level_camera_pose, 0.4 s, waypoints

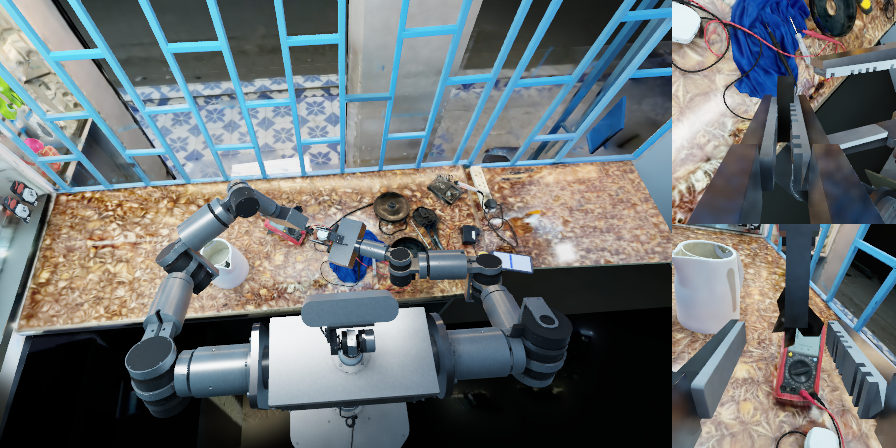R -88 1078 534, -87 29 40, 33 -24 91, 39. L -117 1078 551, 60 80 -3, 70 -54 -46, 6. Camera 1332, -2 88 47, 100 2 0
R478770384413529540533476591039 L471769388560580497570446454006

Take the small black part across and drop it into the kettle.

R484763380413530540533476591022 L466763388560580497570446454000
